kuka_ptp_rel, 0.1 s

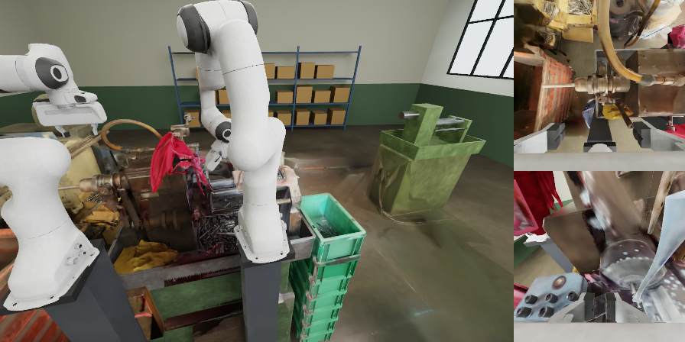R joints 54 14 -37 -151 83 126 -97, 342 -119 103, -13 71 -70, 98 0 -19, 12. L joints 0 -39 0 -159 0 120 45, 326 307 320, -1 0 -100, 0 -100 0, 78. Camera -572 -175 570, 86 -19 -47, -22 -98 0

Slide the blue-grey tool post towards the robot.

R: PTP_REL {A1 -0.13, A2 0.32, A3 -0.03, A4 0.43, A5 -0.15, A6 -0.22, A7 0.17}
R: GRIP(13.9)
